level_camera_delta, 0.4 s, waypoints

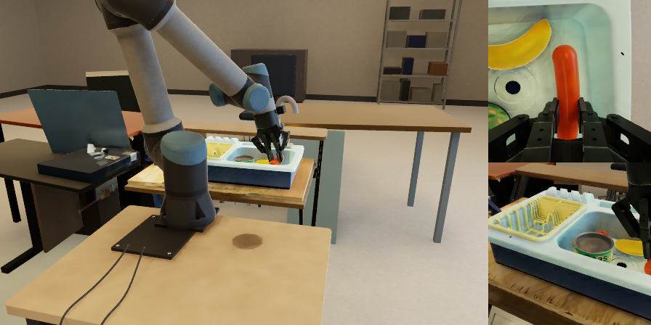R 101 397 1214, 24 97 -10, 89 -26 -37, 18. Camera 456, 0 32 95, 100 0 0

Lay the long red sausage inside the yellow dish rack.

R500465502501507501482
